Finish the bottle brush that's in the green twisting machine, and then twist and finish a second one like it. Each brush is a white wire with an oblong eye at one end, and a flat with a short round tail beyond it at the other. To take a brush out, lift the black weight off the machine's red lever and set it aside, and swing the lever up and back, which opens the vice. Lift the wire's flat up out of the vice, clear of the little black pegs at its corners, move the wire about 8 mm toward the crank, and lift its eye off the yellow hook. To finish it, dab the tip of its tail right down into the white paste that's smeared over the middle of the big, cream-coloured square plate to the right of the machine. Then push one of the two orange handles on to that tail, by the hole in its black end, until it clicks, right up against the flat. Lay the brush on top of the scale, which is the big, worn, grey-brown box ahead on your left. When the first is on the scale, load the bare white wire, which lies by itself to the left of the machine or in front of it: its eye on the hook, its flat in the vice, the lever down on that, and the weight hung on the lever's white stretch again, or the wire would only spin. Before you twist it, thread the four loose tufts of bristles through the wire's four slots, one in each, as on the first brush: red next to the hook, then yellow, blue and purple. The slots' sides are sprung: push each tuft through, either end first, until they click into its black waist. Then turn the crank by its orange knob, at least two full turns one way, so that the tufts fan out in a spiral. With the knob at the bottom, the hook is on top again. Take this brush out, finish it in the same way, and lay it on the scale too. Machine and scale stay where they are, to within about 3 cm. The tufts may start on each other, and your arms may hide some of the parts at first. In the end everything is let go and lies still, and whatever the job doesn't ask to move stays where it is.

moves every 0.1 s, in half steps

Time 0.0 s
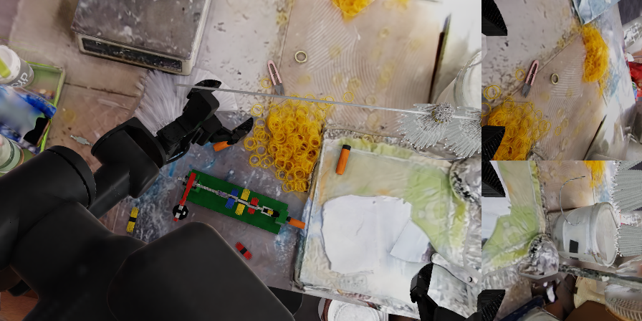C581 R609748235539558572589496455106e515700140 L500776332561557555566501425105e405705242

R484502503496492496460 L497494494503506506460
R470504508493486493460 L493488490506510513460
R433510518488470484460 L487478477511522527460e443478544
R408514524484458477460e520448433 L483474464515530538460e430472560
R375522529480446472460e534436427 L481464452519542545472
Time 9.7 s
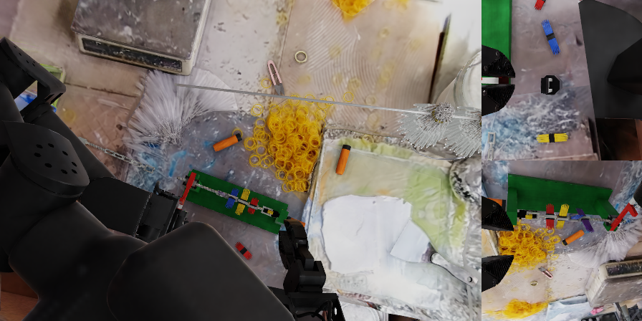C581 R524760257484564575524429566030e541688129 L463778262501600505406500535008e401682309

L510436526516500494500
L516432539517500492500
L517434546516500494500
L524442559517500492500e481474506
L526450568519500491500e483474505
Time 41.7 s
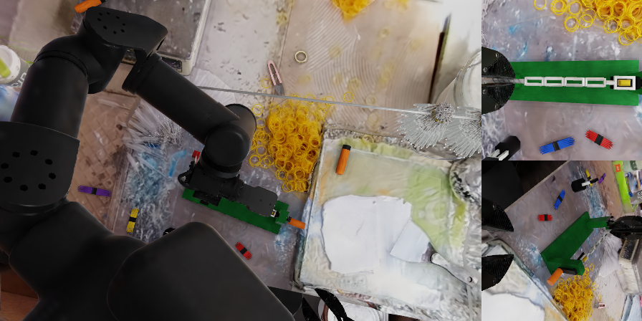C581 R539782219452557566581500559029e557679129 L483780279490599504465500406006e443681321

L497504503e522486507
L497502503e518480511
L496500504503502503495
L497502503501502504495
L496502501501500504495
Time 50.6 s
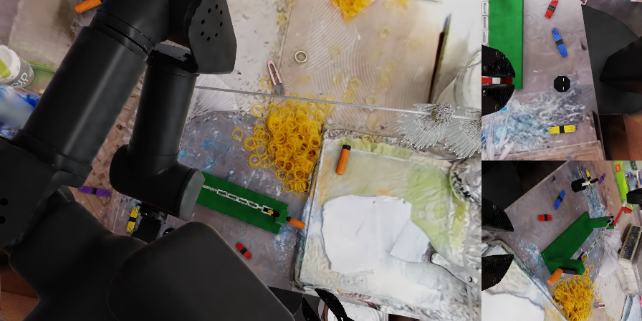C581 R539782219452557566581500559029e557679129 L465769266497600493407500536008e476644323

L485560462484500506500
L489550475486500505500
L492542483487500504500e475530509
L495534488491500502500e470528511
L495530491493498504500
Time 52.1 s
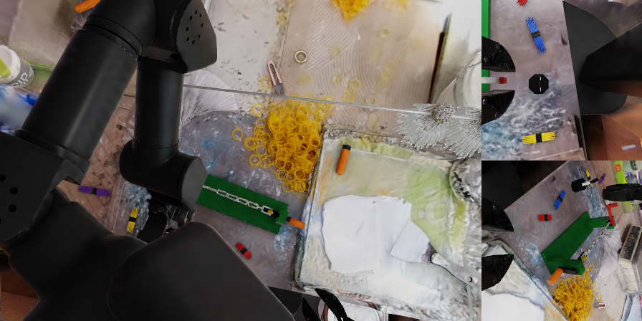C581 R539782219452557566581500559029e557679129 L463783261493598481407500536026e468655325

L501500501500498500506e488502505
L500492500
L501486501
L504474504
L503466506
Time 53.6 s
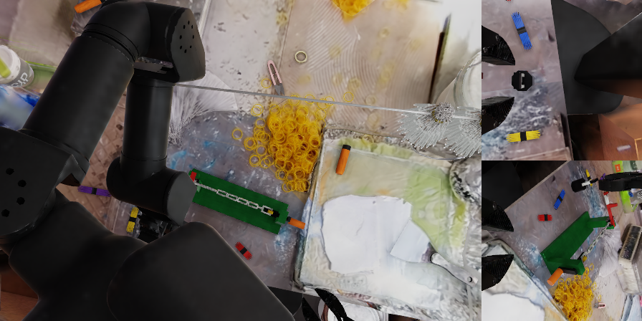C581 R539782219452557566581500559029e557679129 L459784254493598482406500535041e464664324

hold
hold
L500506497
L497512494
L496526493499500499500
L498534489
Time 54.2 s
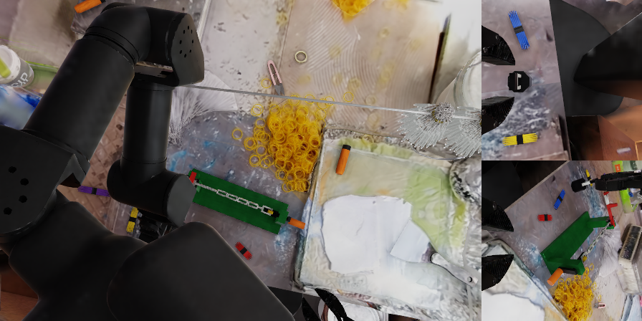C581 R539782219452557566581500559029e557679129 L458787253494598481406500534041e464666323

L495534491
L496530490e486526494
L499520493e485518498
L497510497
L500504497499500501460
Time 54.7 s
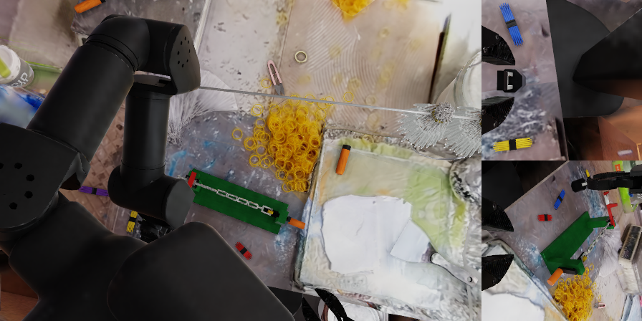C581 R539782219452557566581500559029e557679129 L458793252493598481406501535036e462671322

L500502500499500501460
L500500503500500500469
L500500503500500500477
L500500503500500500477
L500500503500500500477
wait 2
L501492501
L501482501
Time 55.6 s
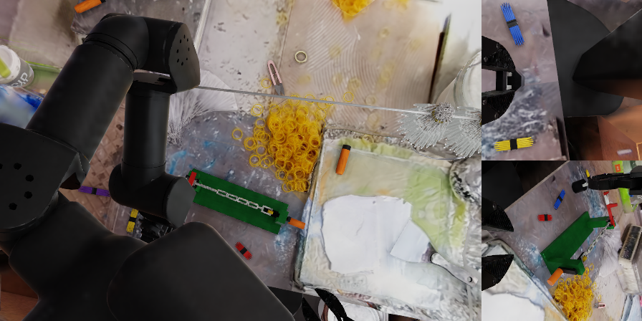C581 R539782219452557566581500559029e557679129 L458792252493598481406500535024e462670323

L504456502
L505436506
L513438518
L517448528
L521470538
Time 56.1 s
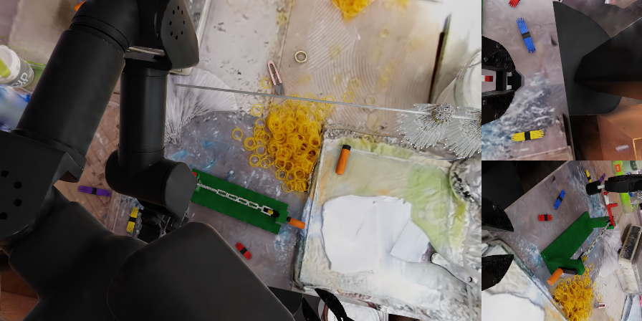C581 R539782219452557566581500559029e557679129 L461780257493598480406501535024e461659327

L522486542
L519500545e479470513
L516504542e478478512
L510510526
L506514516
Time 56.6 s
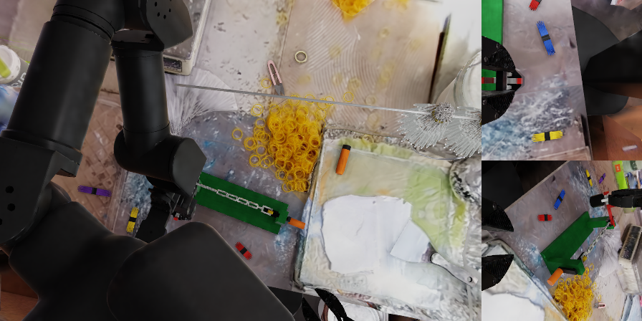C581 R539782219452557566581500559029e557679129 L464780266493598480406500535024e458652330

L503512506
L500508497
L497504494
L500502494
L500500494
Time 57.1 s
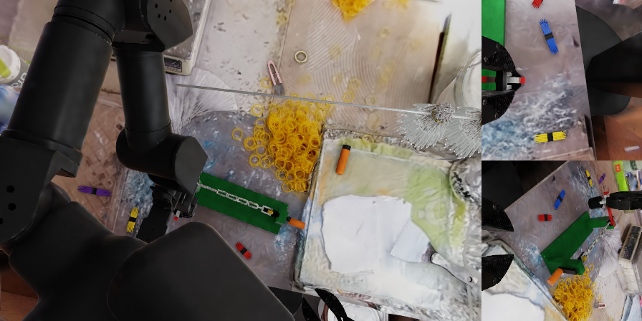C581 R539782219452557566581500559029e557679129 L465782267493598481406500534024e458653330

L500500494
L500500494
L500498494
L500498494
L500500497
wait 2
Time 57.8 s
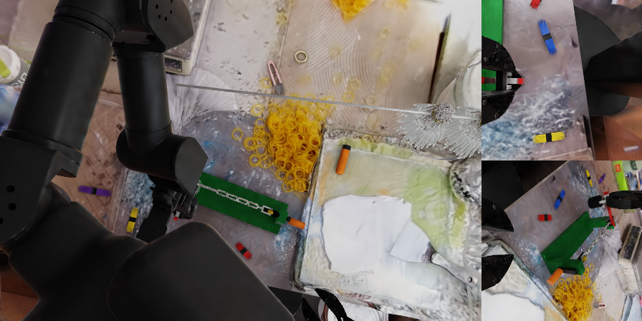C581 R539782219452557566581500559029e557679129 L465782266493598480406500535024e458653330

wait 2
L500500500500500500517
L500500500500500500516
L500500500500500500514
L500500500500500500506
L500490500
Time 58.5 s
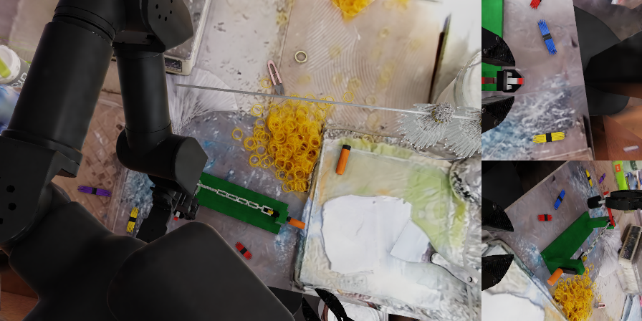C581 R539782219452557566581500559029e557679129 L465781266493598480406501535039e457652330

L500480500
L500464503503498500500
L501454504501494501500
L506458497501478504491e453488513
L513466499504462504491e437510511
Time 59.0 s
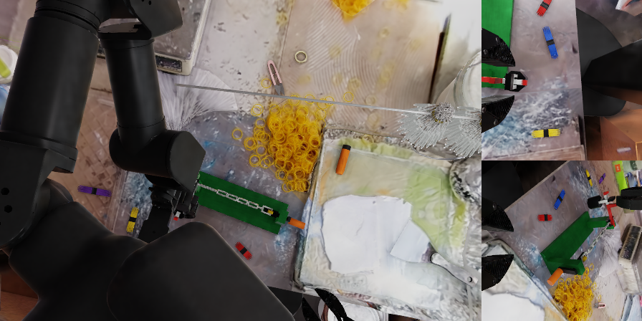C581 R539782219452557566581500559029e557679129 L465773266493598481403498525035e452650331

L518486487504440507493
L521504481504428510500
L525516477501420510500
L527520476501416510500
L528524480502414511500
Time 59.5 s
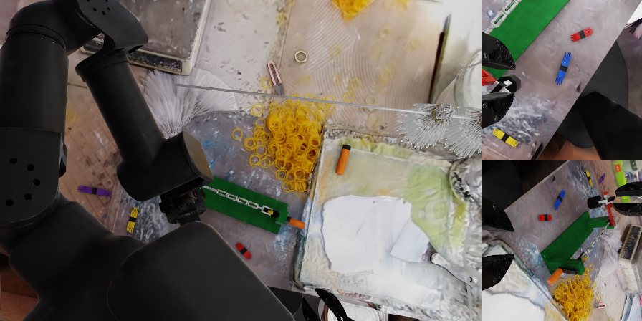C581 R539782219452557566581500559029e557679129 L471775263497598482410490458030e433671326

L528524477502412511500
L527524479499412511500
L524524479499410511500
L522526480498404513500e456586394
L526526484498398515500e458578385
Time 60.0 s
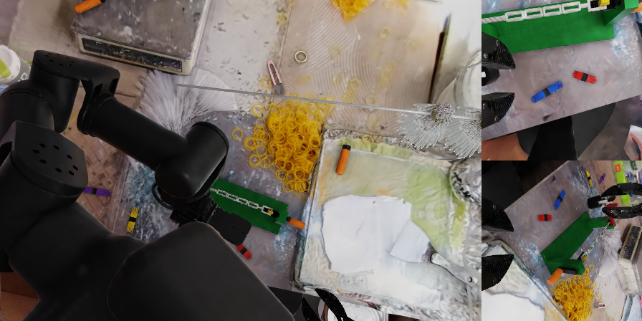C581 R539782219452557566581500559029e557679129 L478780258502599483457486411030e420695305

L525528489496392517500e455564387
L522530483495386518500e450544403
L514534485493390519500e450526418
L508534485493408517500
L515526481495414512500
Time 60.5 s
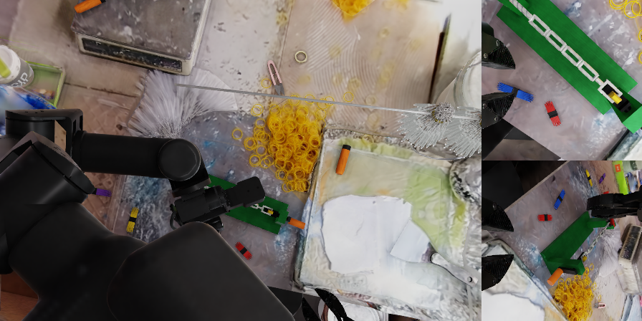C581 R539782219452557566581500559029e557679129 L485787256506599484545483412030e410704283

L517524477494414511500
L517524477492416512500
L515524481492416512500
L518524481492414510500
L515526478492416510500
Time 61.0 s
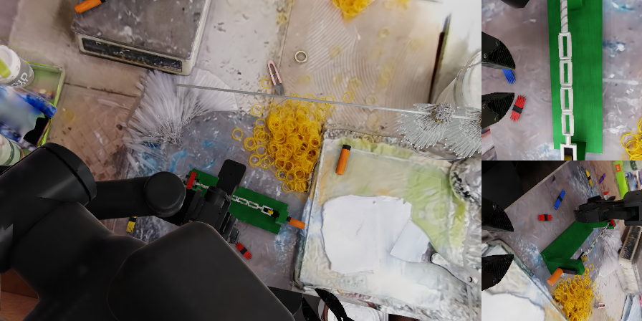C581 R539782219452557566581500559029e557679129 L491793252509598485595486471030e405706259

L517526477491416511500
L520524477488416511500
L521524478488414508500
L519524480490416509500e535494420
L515522478490426509500e535496444
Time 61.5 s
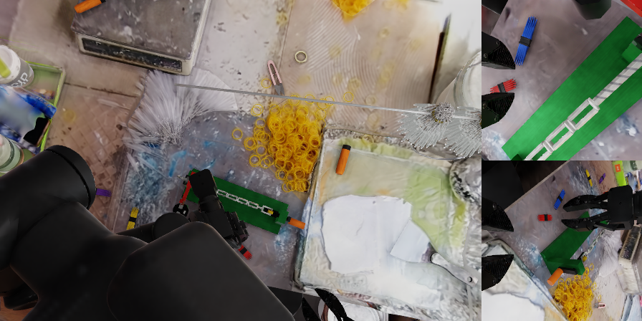C581 R539782219452557566581500559029e557679129 L497799249513598485589495546030e412706235

L518518481490438507500
L515514484493456504500
L508510490496470504500
L502506496499486501500e501504507
L504500499e498504510
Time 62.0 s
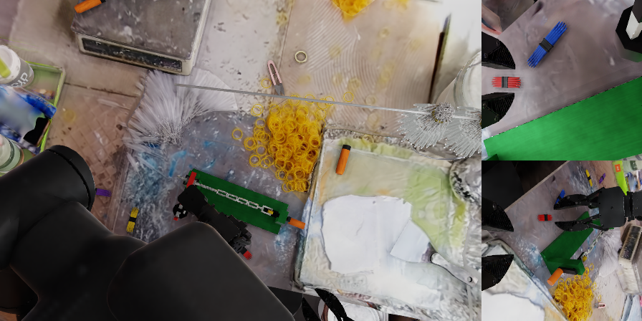C581 R539782219452557566581500559029e557679129 L499801246514598485571501570030e417705228

hold
L503500503
hold
hold
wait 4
L501506499
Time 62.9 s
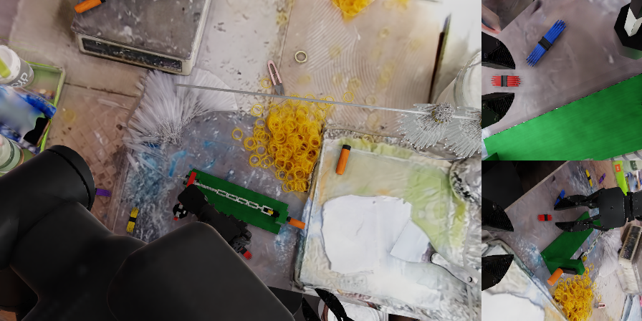C581 R539782219452557566581500559029e557679129 L499801246515598485571500570030e417706229

L503510497
L502514496e500512530
L504514496e498514537
L503514500
L506512497
